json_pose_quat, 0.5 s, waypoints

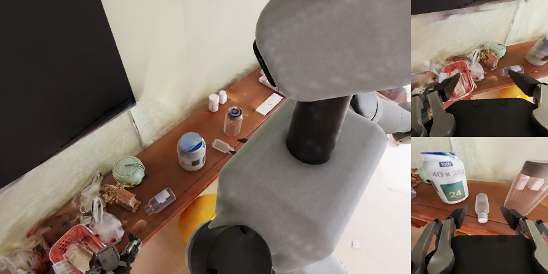R 286 -275 73, 92 16 -37, 18 -98 0, 76. L 293 343 249, 78 -19 -59, -24 -97 0, 100. Camera -14 269 995, 39 -44 -81, -75 -66 0
{"right": {"position": [0.286, -0.275, 0.073], "rotation": [0.049, -0.823, -0.073, -0.561], "gripper": 0.076}, "left": {"position": [0.293, 0.343, 0.249], "rotation": [0.053, 0.886, -0.107, 0.448], "gripper": 0.100}}

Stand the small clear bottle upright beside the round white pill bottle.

{"right": {"position": [0.295, -0.271, 0.058], "rotation": [0.058, -0.817, -0.082, -0.568], "gripper": 0.077}}
